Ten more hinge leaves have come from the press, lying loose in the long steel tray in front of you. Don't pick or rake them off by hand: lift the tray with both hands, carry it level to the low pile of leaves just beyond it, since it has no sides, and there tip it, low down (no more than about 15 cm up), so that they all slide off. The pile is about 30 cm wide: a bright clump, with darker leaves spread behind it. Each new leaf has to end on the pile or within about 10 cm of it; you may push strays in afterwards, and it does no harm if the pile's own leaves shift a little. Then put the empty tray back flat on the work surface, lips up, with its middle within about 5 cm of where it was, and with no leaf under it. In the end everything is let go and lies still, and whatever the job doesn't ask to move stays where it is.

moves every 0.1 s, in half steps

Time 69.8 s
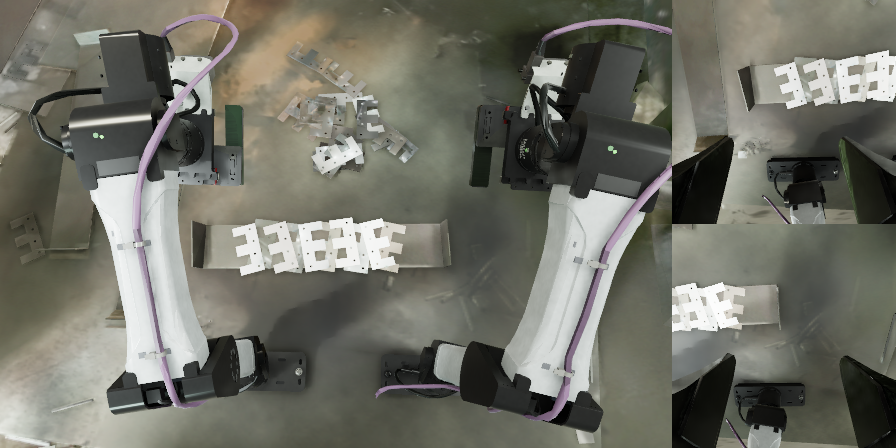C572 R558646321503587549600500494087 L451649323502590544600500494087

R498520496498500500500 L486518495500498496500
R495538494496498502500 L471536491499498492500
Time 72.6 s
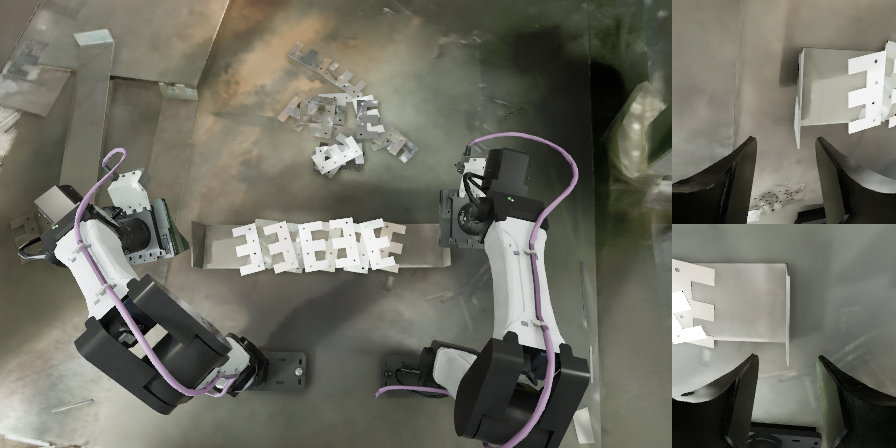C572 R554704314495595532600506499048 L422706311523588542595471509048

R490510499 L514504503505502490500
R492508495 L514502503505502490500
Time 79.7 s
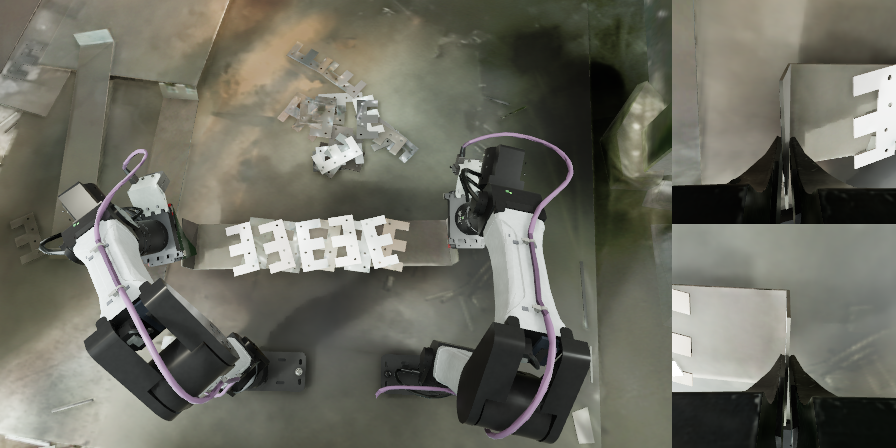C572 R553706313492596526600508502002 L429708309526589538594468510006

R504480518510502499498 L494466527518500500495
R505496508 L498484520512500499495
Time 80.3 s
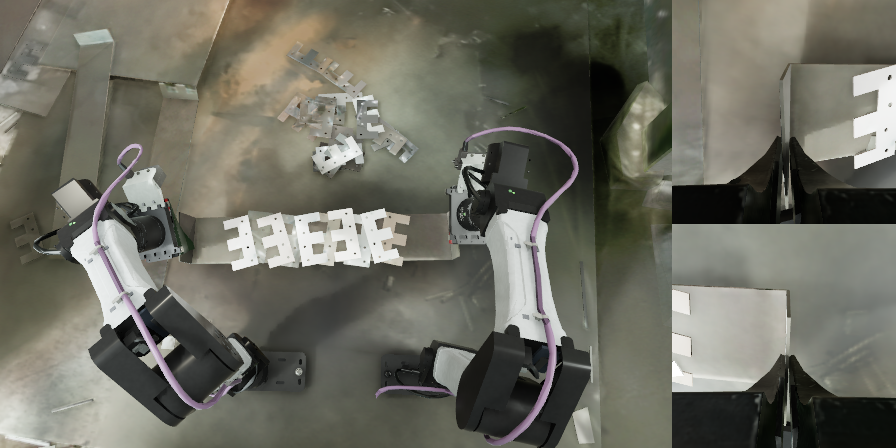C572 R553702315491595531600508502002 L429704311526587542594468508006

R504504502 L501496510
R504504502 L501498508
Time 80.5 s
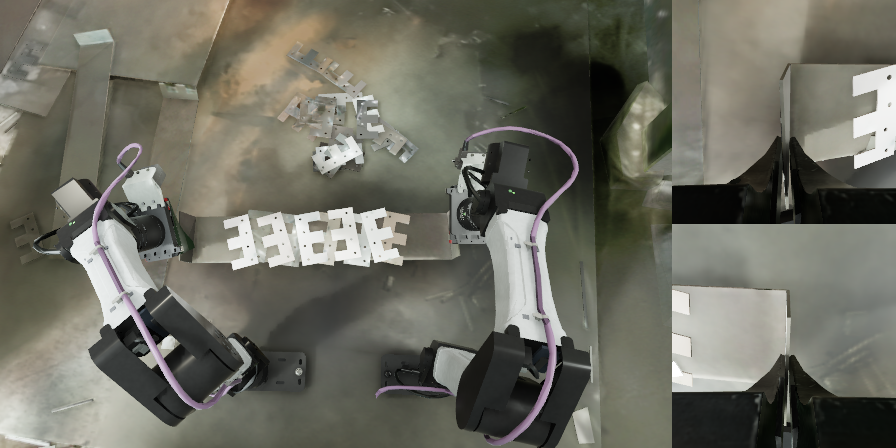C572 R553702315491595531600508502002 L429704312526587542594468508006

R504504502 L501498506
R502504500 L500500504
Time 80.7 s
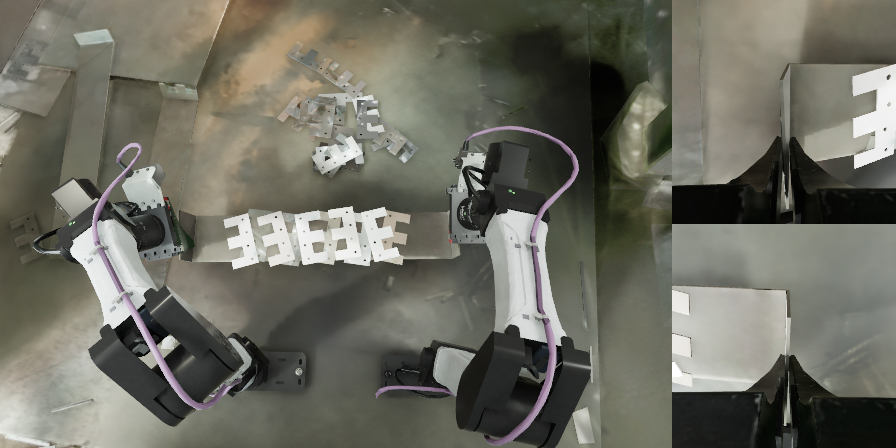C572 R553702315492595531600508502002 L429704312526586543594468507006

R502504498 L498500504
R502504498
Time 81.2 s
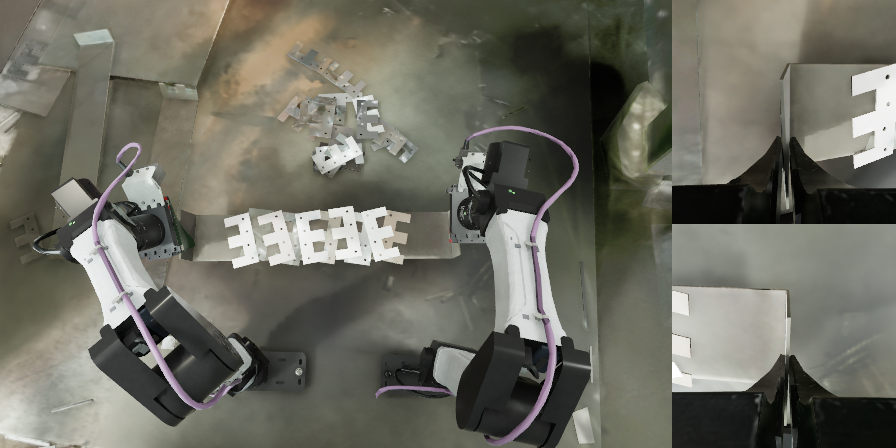C572 R553702315492595531600508502002 L430703313527586544594467507006

R508502523498502500498 L506500542500502500495
R512498543498504500498 L510498567500504500495
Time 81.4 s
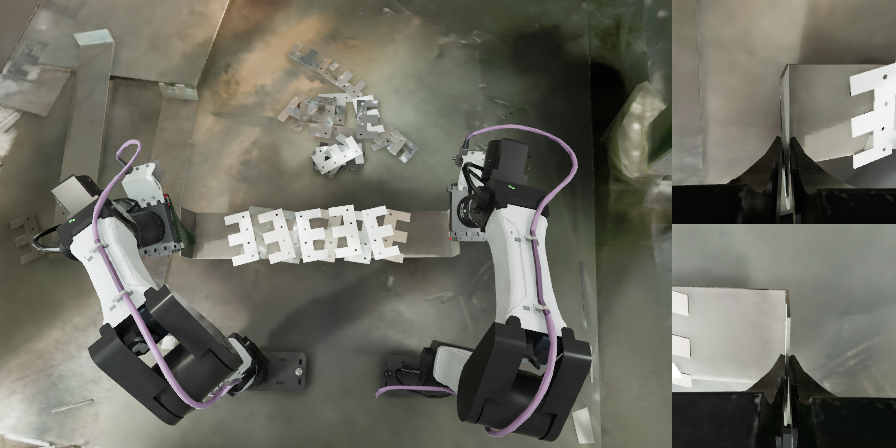C572 R553703317492595530600508501002 L430703315527586544594467506006

R515494555502506498498 L512502589498506500495
R517492555502506498498 L514506587498506502495
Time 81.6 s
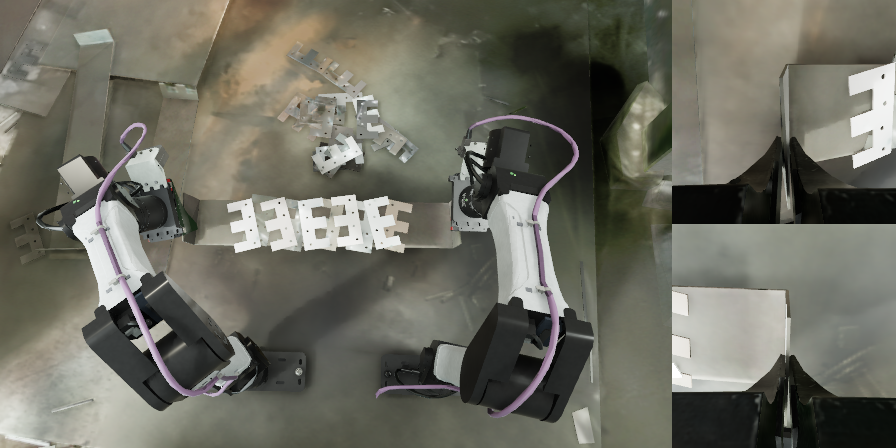C572 R554703322492595530600509498002 L431702322529585544594466504006

R517494553502506498498 L514508585496504502495
R517494555502504498498 L513508583496504502495
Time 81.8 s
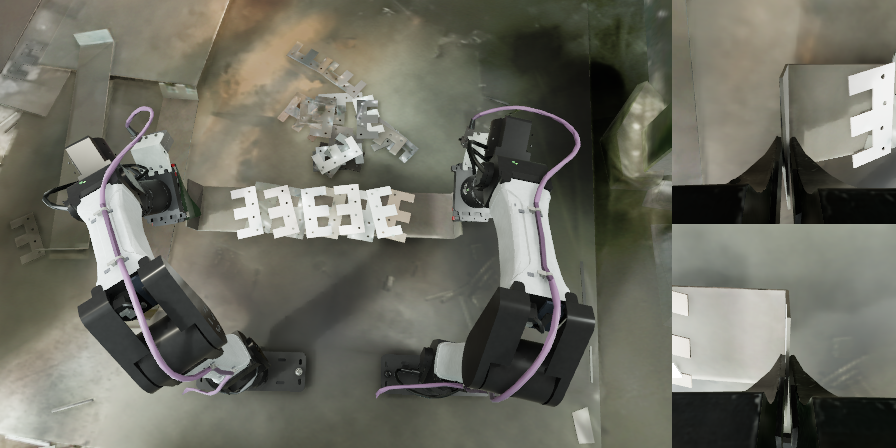C572 R555702326493595531600508497002 L432701329530585544594466502006

R517494555500506498498 L514506587494504505495
R517494557500506498498 L516508589494504505495
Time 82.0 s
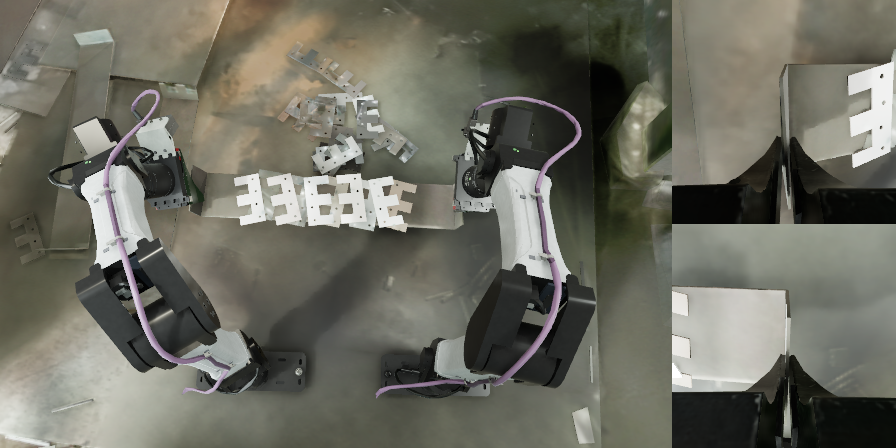C572 R557702331493595531599509495002 L433701336531584544594465500006

R519494557500506498498 L516508589494504505495
R519494555500506498498 L516510587494504505495
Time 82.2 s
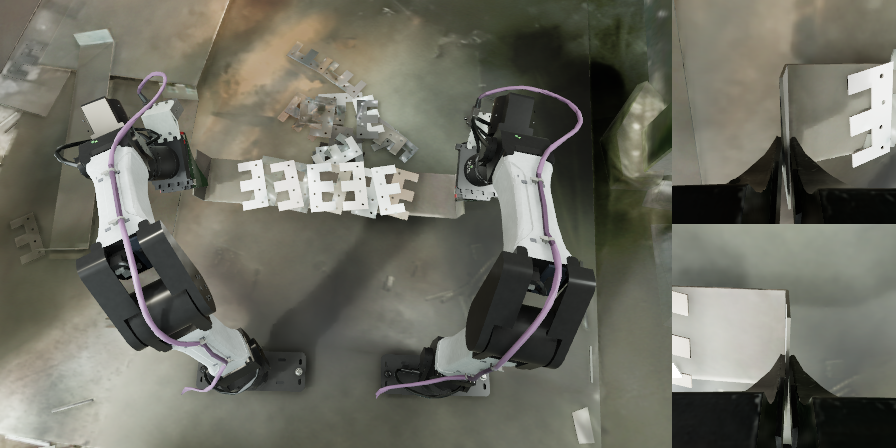C572 R558702336494595532599509493002 L435701344533584544594465497006

R519494551500506498498 L516510585493504507495
R518492549498506498498 L515510581493504507495
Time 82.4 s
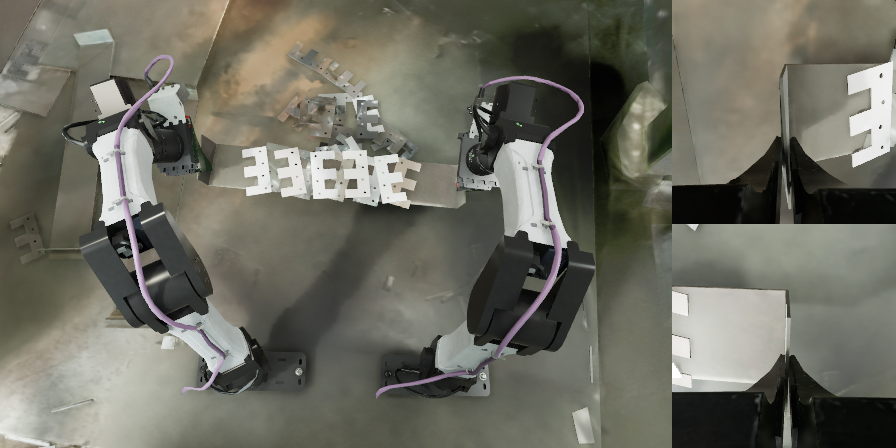C572 R559702342495594533599509491002 L436701352534584543593465495006

R518492547498506498498 L515508579491504507495
R516492547496506498498 L515508577491502507495
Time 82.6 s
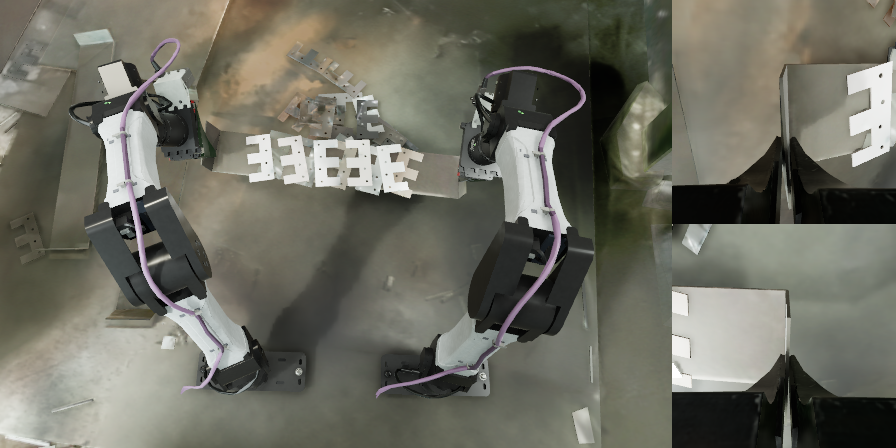C572 R560701346495594533599509489002 L438700360535583543593464493006

R516492547496506498498 L515510577491504509494
R516492547496504498498 L515510575491502509494
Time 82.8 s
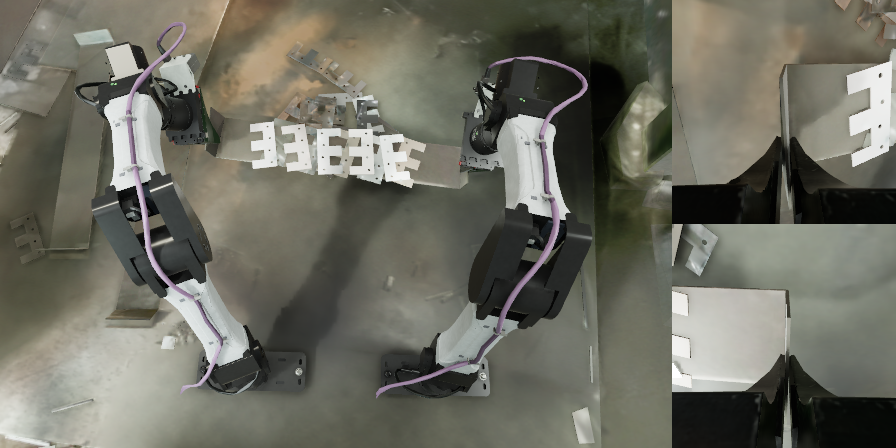C572 R562701351496594533599509487002 L439700367536583542593464491006

R516492545496506498498 L515510577491502509494
R516492543496506498498 L515510577491502509494
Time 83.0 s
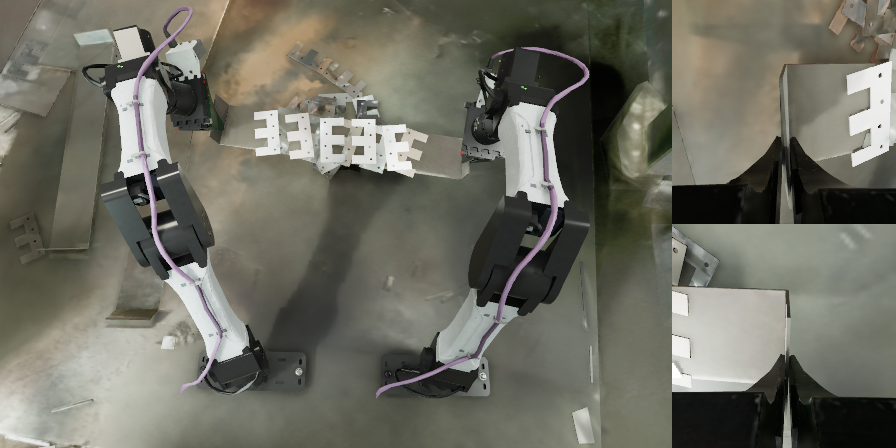C572 R563701356497594533598509485002 L441700375537583541593464489006

R514492543496506498498 L513508575491502511494
R517488553504502498498 L515506573499500508494
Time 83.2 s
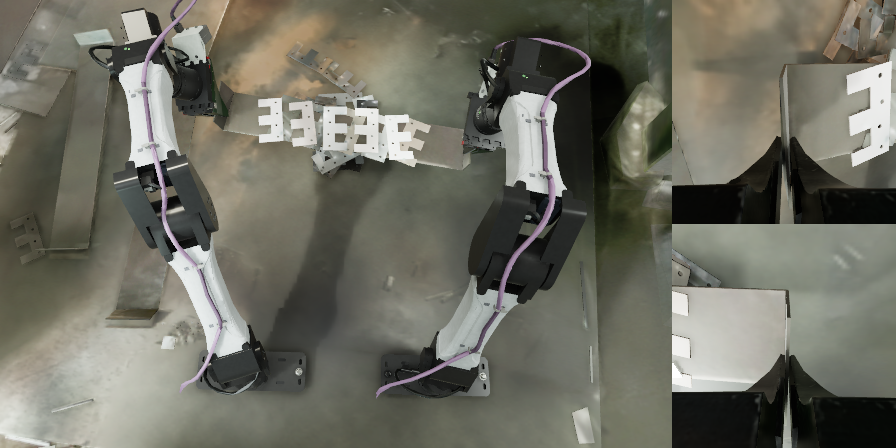C572 R564701361498594534598509483002 L443700382538583541592464487006

R520484563512500495498 L514502569505496508494
R519482561514498495498 L511500561509494507494
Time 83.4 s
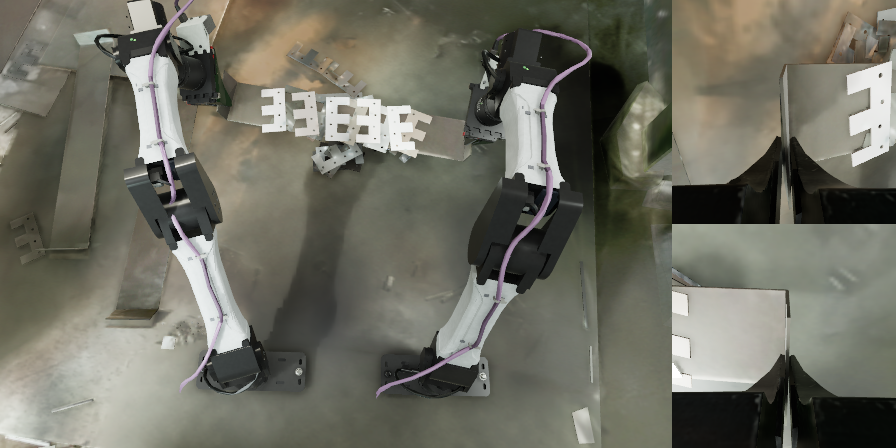C572 R565701366498593535598509482002 L444700388539582543592464486006

R522476570524498494498 L514494571518494504494
R525470582533498491498 L519488583528494502494
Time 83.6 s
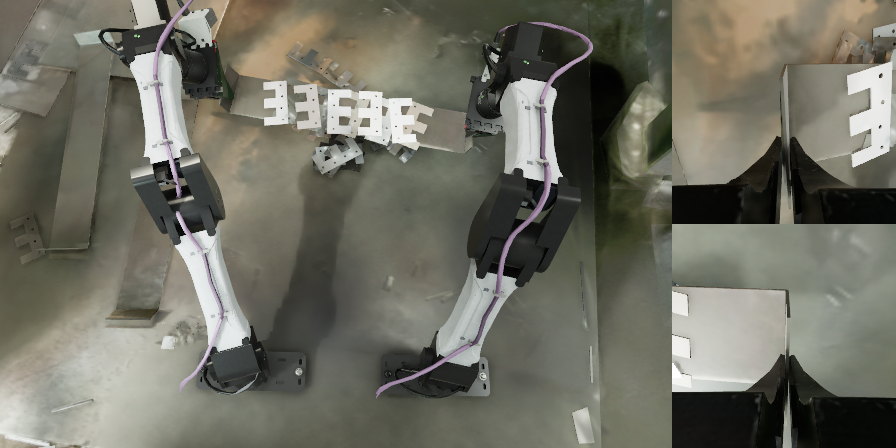C572 R566700370499592538598509482002 L445700391539580545592464485006

R525470582535498491498 L519486583530494501494
R531462602545496490498 L523478598540494500494
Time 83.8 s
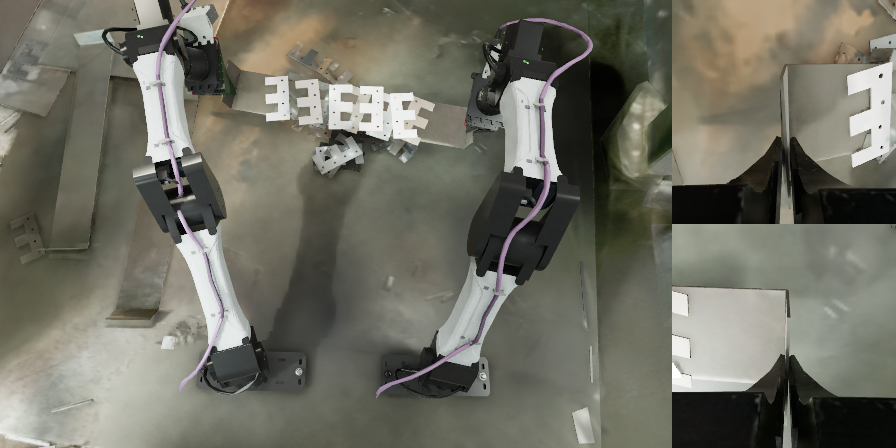C572 R567700373500591542598508483002 L445700395539578548592464484006

R537456617555496487498 L526472610548492498494
R534454609553496487498 L525470602548494498494
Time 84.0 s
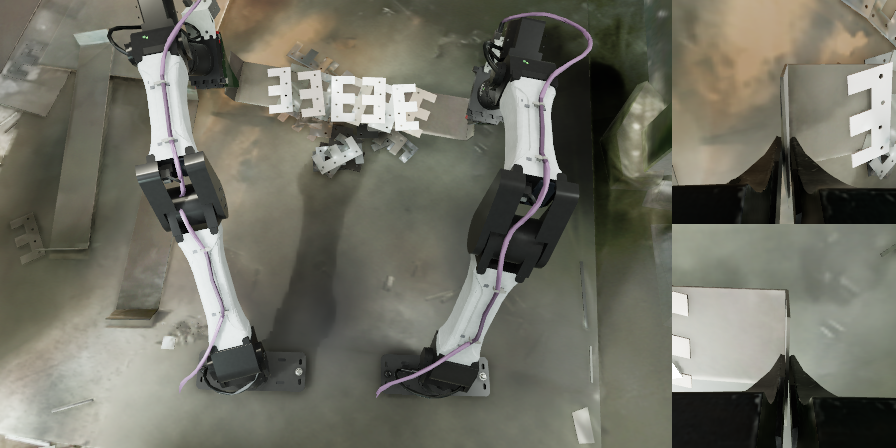C572 R569700379501588548598508483002 L447700400540574554591464482006

R533448597557500487498 L528466610552498497494
R532446586561504487498 L528456616556500497494
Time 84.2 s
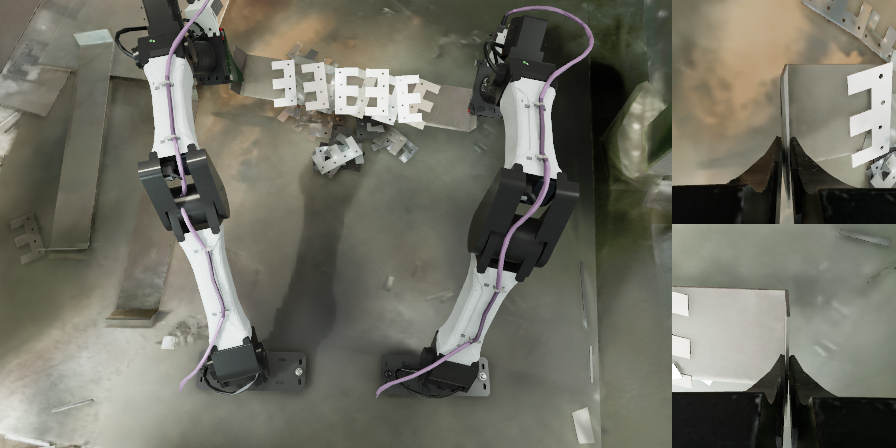C572 R570700383502584554598508483002 L448701404541570558591464479006

R524450572555504489498 L521452607552500499494
R521430550561508485498 L525448600558504495494
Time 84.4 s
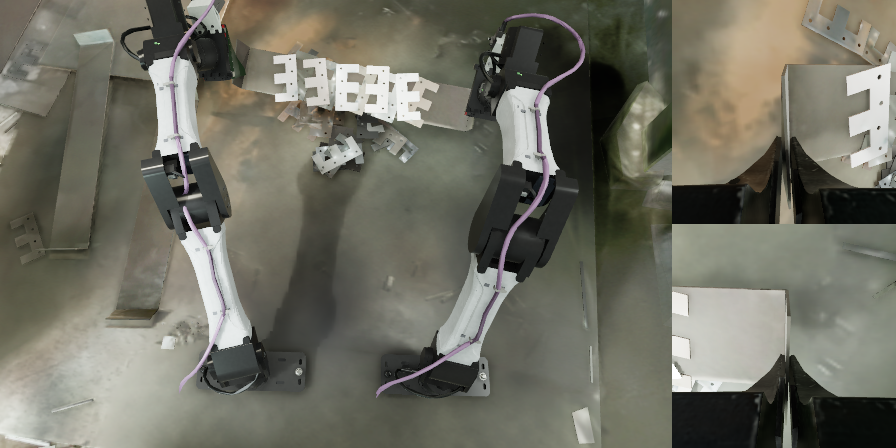C572 R570705385503581558598509482002 L449703408542566562590464476006

R521400534568512478498 L526430594565508490494
R518378526582512475498 L523410578577506489494
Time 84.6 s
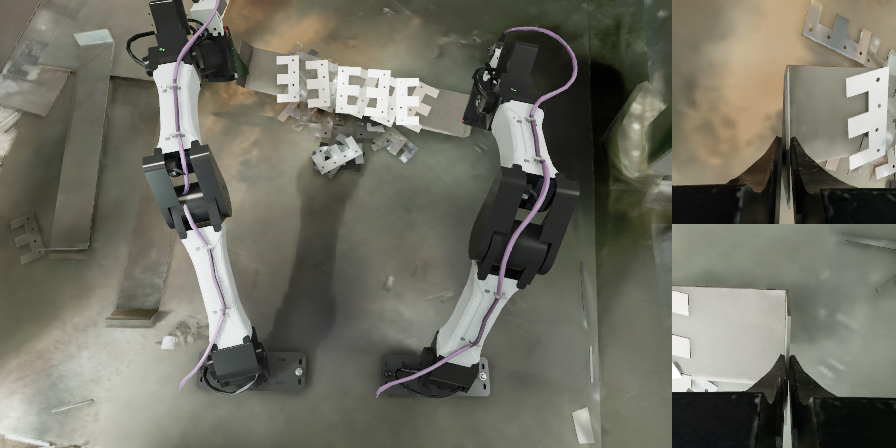C572 R571708382507578562597509479002 L451707411546561564588463472007

R519356530590506470498 L517392561585504488494
R516352549582502475498 L507368554578498495494
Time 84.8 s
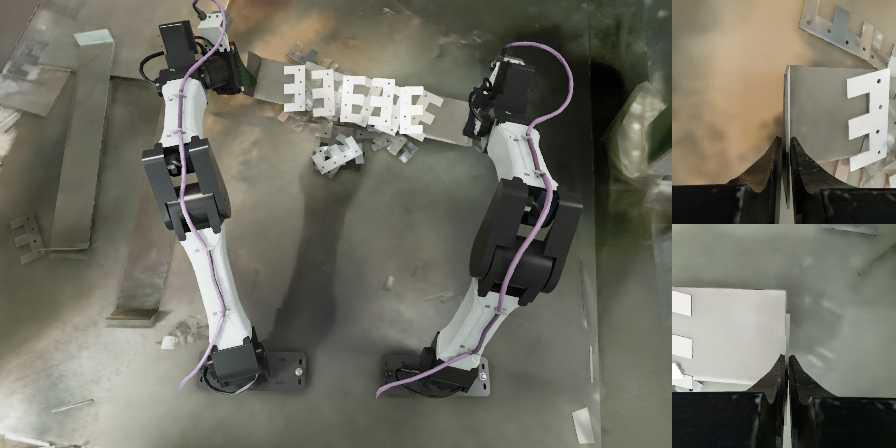C572 R572709377513574566597504476002 L453715410551556566586458469007

R508350568573496483498 L500326562574498501494
R505346580569494488498 L496308567569496506494
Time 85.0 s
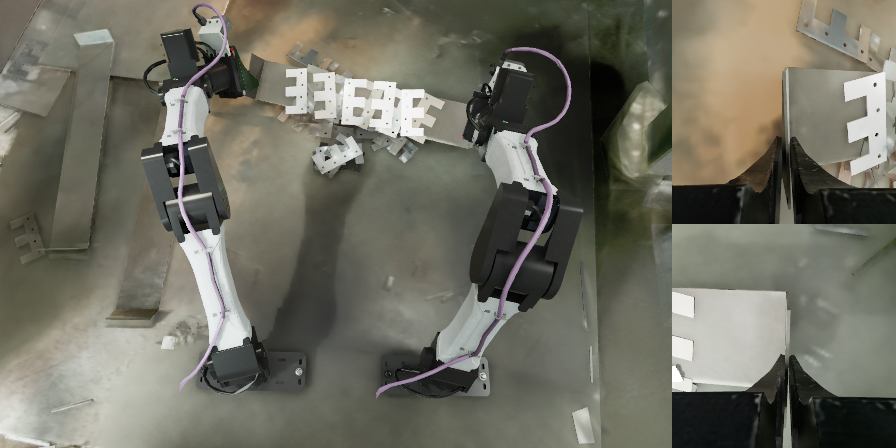C572 R573708378515570570597504476002 L454714411552551569585458468006

R503350574563494488498 L493314559563496508494
R501358562557496489498 L494326551557496509494
